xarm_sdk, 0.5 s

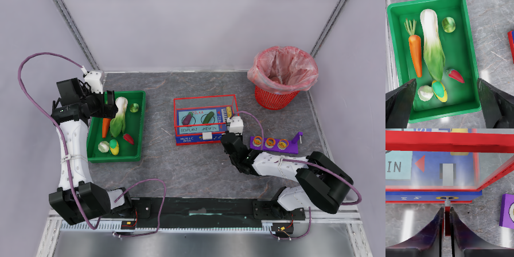R 284 -126 68, 87 5 -50, 9 -100 5, 7. L 326 364 258, 76 -9 -65, -13 -99 0, 81. Camera -159 7 949, 49 3 -87, 1 -100 -3
right.set_servo_cartesian([284.3, -126.2, 68.1, 174.7, -60.1, 9.7])
right.set_gripper_position(69)
left.set_servo_cartesian([325.7, 363.6, 258.0, -179.7, -49.8, -7.6])
left.set_gripper_position(843)

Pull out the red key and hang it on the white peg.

right.set_servo_cartesian([283.3, -127.6, 65.0, 181.2, -60.2, 3.5])
right.set_gripper_position(0)
left.set_servo_cartesian([325.7, 363.5, 258.0, -179.7, -49.8, -7.5])
